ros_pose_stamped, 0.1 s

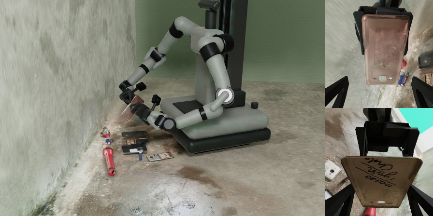R 404 -15 248, -2 98 -22, 66 18 73, 68. L 406 54 242, 27 -96 -8, -70 -14 -70, 81. Camera 839 1715 882, -30 -89 -34, -95 32 0
right_pose: {position: {x: 0.4043, y: -0.0154, z: 0.2476}, orientation: {x: -0.269, y: -0.733, z: -0.581, w: 0.230}}
right_gripper: {position: 0.0679}
left_pose: {position: {x: 0.4060, y: 0.0544, z: 0.2424}, orientation: {x: 0.376, y: -0.633, z: 0.655, w: 0.172}}
left_gripper: {position: 0.0814}

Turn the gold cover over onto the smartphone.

right_pose: {position: {x: 0.4020, y: -0.0098, z: 0.2514}, orientation: {x: -0.276, y: -0.718, z: -0.590, w: 0.247}}
right_gripper: {position: 0.0576}
left_pose: {position: {x: 0.4052, y: 0.0524, z: 0.2401}, orientation: {x: 0.377, y: -0.636, z: 0.651, w: 0.175}}
left_gripper: {position: 0.0824}
